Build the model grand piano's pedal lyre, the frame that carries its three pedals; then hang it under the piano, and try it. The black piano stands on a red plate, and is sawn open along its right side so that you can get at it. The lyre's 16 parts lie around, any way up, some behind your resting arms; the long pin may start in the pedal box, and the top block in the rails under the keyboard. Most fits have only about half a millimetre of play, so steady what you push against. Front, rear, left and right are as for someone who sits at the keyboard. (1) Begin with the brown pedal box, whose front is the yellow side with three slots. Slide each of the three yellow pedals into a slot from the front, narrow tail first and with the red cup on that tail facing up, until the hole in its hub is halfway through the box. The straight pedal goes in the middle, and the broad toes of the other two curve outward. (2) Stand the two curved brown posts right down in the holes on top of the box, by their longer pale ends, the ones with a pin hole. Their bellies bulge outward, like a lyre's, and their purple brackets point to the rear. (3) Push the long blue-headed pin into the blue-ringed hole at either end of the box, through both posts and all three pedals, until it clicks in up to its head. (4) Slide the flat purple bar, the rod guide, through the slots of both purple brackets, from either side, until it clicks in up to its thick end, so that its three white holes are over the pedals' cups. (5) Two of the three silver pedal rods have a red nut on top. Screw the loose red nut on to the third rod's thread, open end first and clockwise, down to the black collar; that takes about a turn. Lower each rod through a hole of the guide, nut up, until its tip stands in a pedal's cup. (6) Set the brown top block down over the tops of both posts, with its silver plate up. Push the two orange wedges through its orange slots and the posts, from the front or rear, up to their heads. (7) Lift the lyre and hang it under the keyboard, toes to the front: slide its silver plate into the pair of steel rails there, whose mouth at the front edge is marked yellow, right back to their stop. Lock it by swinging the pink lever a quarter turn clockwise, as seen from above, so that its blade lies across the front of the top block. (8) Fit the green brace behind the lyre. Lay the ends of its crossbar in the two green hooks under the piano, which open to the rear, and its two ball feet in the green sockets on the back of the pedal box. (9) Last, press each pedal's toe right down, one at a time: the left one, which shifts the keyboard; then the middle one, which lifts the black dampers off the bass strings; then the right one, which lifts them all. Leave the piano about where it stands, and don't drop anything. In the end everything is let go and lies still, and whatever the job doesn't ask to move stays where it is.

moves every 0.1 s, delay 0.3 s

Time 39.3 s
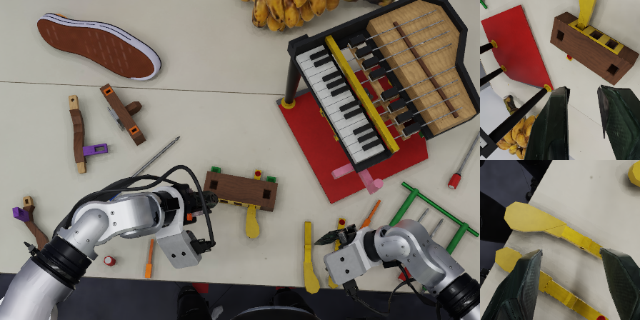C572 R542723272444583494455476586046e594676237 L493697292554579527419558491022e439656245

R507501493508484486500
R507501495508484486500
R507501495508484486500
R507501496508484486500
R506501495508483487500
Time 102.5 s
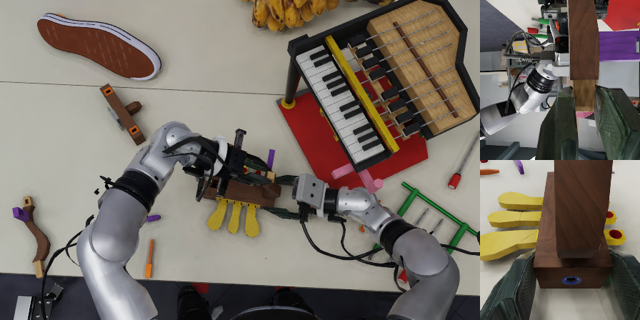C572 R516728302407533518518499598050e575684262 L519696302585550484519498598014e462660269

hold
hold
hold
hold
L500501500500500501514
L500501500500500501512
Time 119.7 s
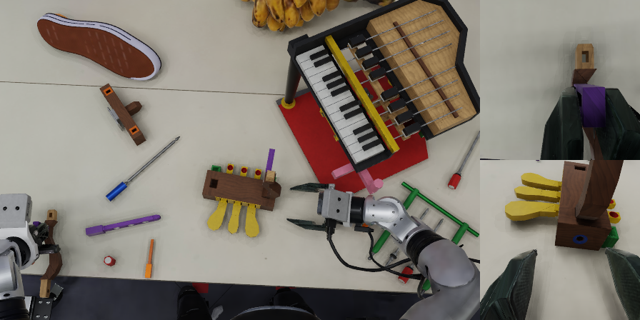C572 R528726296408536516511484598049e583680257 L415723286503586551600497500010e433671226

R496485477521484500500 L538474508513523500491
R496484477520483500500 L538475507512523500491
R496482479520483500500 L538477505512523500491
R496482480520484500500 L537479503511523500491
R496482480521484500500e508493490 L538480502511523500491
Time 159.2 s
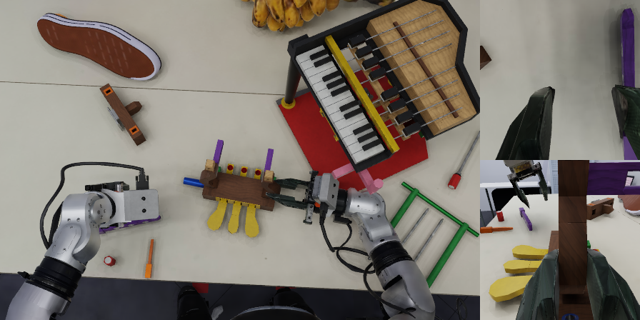C572 R517715302402499518518500598018e572700252 L449722297516595528508527404042e435670239

L477498483489493498500
L481498485491494499500
L485498487493496499500
L488498489495496499500
L490498491496497499500
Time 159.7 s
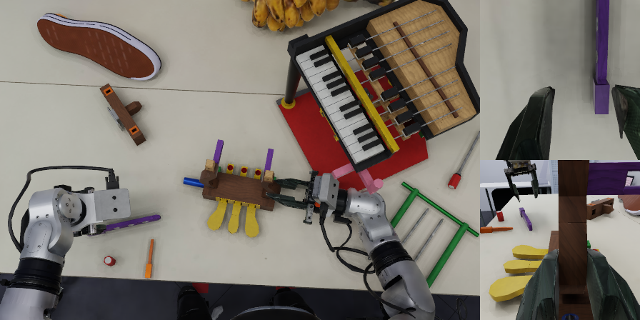C572 R517715302402499518518500598018e572700252 L440722291515598513516511402042e435668239

L492499492496497498500
L493500493496497498500
L493499494497497498500
L494499494497498499500
L495499495498498499500
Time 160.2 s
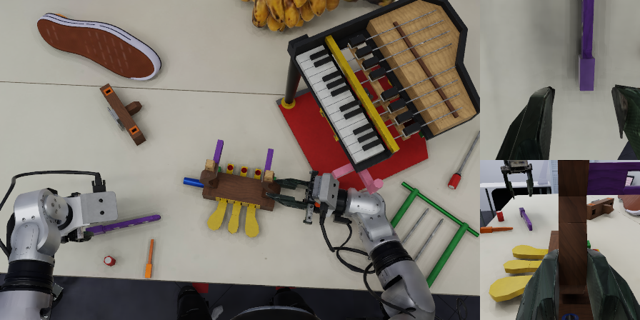C572 R517715302402499518518500598018e572700252 L434721287514599506520503402042e435667238

L497499496
L498499498
L499499498
hold
hold
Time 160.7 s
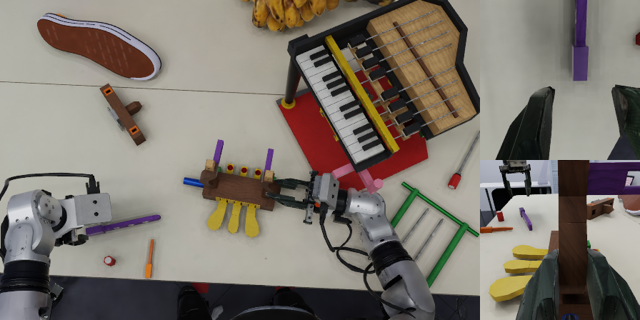C572 R517715302402499518518500598018e572700252 L433721285514599504521501402042e435667238

hold
hold
hold
hold
hold
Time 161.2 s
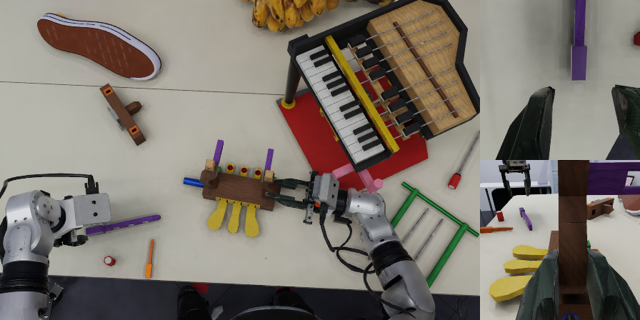C572 R517715302402499518518500598018e572700252 L433721285515599504522501402042e435667238

L501510500
L502518500
L502521501
L501517501
L500512501500500500500
L500510501
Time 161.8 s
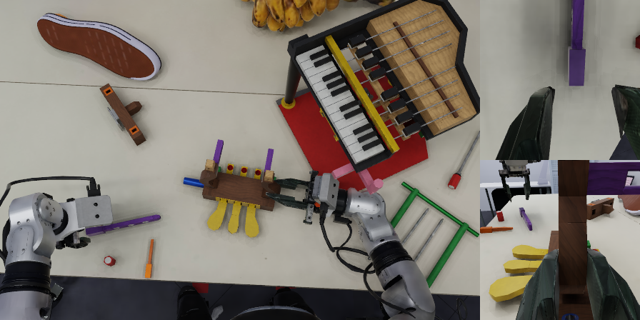C572 R517715302402499518518500598018e572700252 L433726284516599503523500403042e435669238

L501510502
L500509501
L500509501
L500509501
L501509501
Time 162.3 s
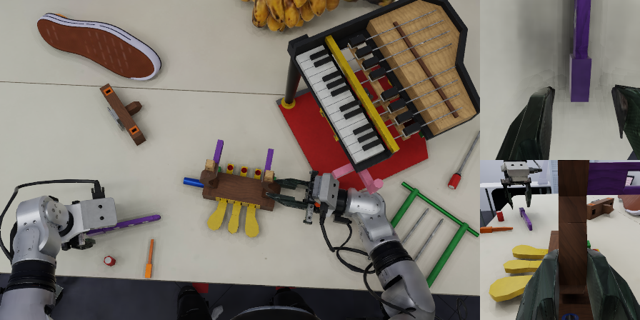C572 R517715302402499518518500598018e572700252 L434730285516599503523499403042e435671239

L500506500
L500504500
L500502501500501501460
L501502501500501501460
L501501501500501501472
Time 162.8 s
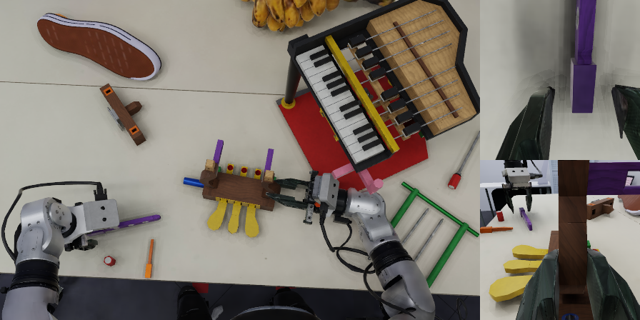C572 R517715302402499518518500598018e572700252 L434733285516599503523499403042e436673239

L501501501500501500488
L501501501500501500488
L501501501500500500488
L501501500
hold
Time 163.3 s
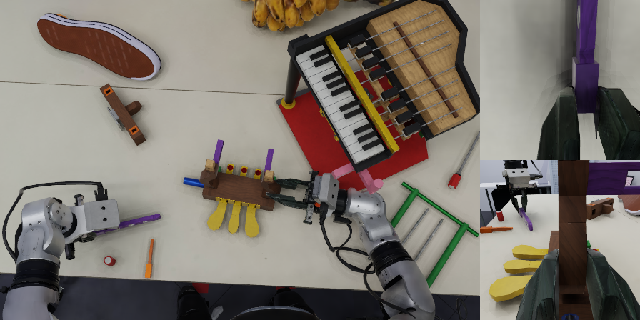C572 R517715302402499518518500598018e572700252 L434733285516599503523499403012e436673240

hold
hold
L499485500
L498469501
L502469516507502501490
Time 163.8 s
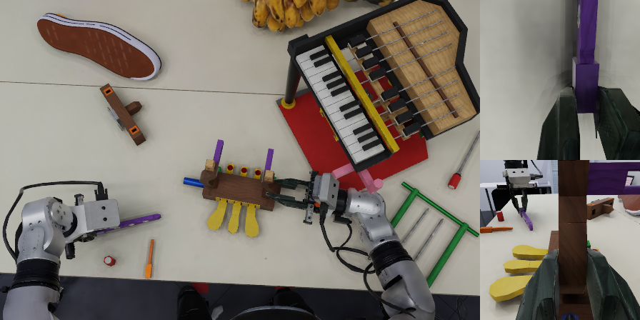C572 R517715302402499518518500598018e572700252 L434733285516599503523500403012e436673240

L508479531514503500490
L507489528513503500490
L506489526516503501490
L507488525519503501490
L510486526522504500490
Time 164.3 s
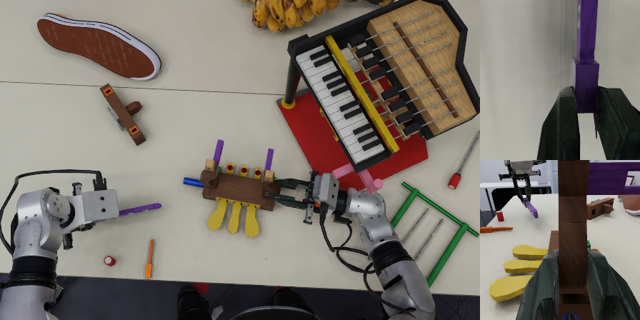C572 R517715302402499518518500598018e572700252 L435725290515598511520508402012e435670240

L511484526523505500490
L512482525523505500490
L513482524523505500490
L513482523523505499490
L512482523524506500490
